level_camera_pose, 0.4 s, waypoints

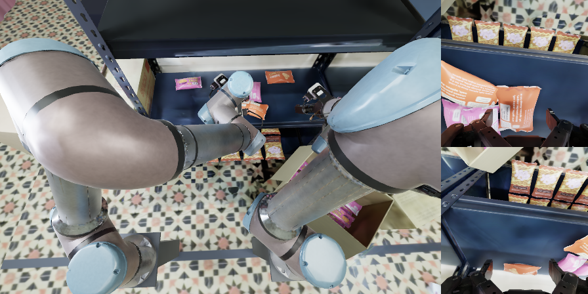R 377 643 502, -8 73 68, -98 5 -17, 87. L 48 688 550, -5 87 48, -99 2 -16, 86. Camera 747, 1 90 43, 100 -1 0
R594661376492573568402505483087 L512672388495587548401502484086

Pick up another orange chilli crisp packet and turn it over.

R594661376493573568402505484087 L512673388494588548401501485086
